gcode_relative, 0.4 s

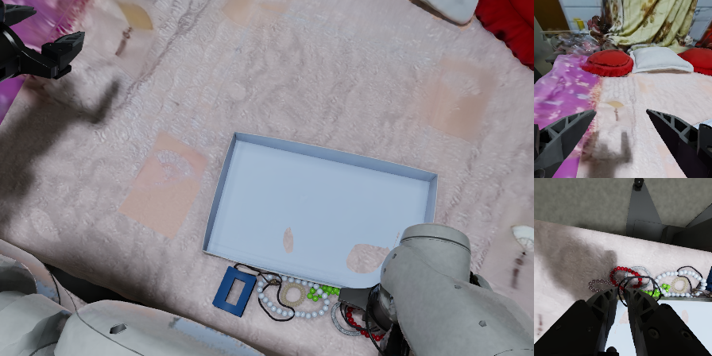R 189 -363 82, -8 -1 -100, -14 99 0, 13. L 369 210 239, 82 -9 -56, -11 -99 0, 79. Camera 56 -235 942, 29 12 -95, 37 -93 0

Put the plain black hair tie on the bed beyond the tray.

T1 G91 G1 X58.5 Y-33.0 Z11.7 A-0.4 B0.0 C-0.7 S9.1
